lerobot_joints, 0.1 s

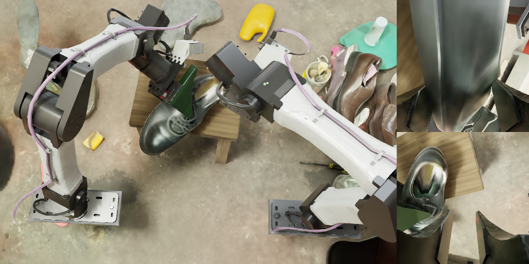R joints 48 80 69 -61 22 70, 220 -87 455, 47 -4 -88, -40 -90 -17, 32. L joints -24 111 72 -49 47 14, 240 44 359, -27 -68 -68, -51 -50 70, 75. Camera -115 -15 1292, 30 2 -95, 5 -100 0
{"right_j1.pos": 47.6, "right_j2.pos": 79.8, "right_j3.pos": 69.3, "right_j4.pos": -61.1, "right_j5.pos": 22.0, "right_j6.pos": 70.3, "right_grip.pos": 36, "left_j1.pos": -23.9, "left_j2.pos": 110.8, "left_j3.pos": 71.7, "left_j4.pos": -48.8, "left_j5.pos": 47.2, "left_j6.pos": 13.7, "left_grip.pos": 86}

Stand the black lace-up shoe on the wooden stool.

{"right_j1.pos": 48.1, "right_j2.pos": 83.9, "right_j3.pos": 72.0, "right_j4.pos": -62.3, "right_j5.pos": 24.1, "right_j6.pos": 74.9, "right_grip.pos": 35, "left_j1.pos": -23.6, "left_j2.pos": 112.9, "left_j3.pos": 74.0, "left_j4.pos": -51.6, "left_j5.pos": 54.7, "left_j6.pos": 14.1, "left_grip.pos": 58}
